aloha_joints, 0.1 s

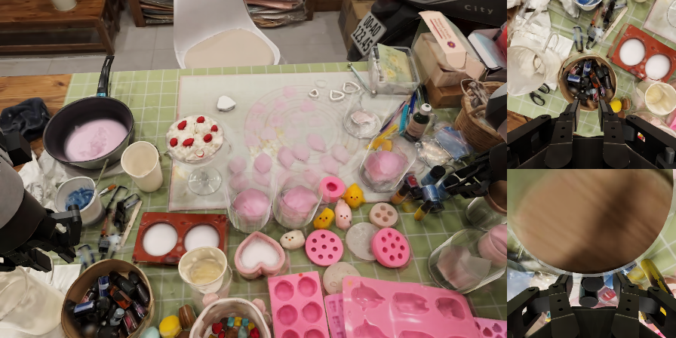R joints -13 23 -8 -126 46 150 29, 544 -473 69, 23 25 -94, -73 69 0, 48. L joints 5 -31 -13 -154 -8 123 -68, 363 256 262, 0 0 -100, 36 -93 0, 24. Camera 186 0 721, 54 -4 -84, -7 -100 0
[0.090, -0.538, -0.223, -2.684, -0.134, 2.154, -1.182, 0.28, -0.222, 0.404, -0.133, -2.205, 0.798, 2.613, 0.513, 0.56]

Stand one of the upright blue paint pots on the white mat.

[0.090, -0.538, -0.223, -2.684, -0.134, 2.154, -1.182, 0.28, -0.225, 0.415, -0.124, -2.202, 0.811, 2.623, 0.501, 0.56]
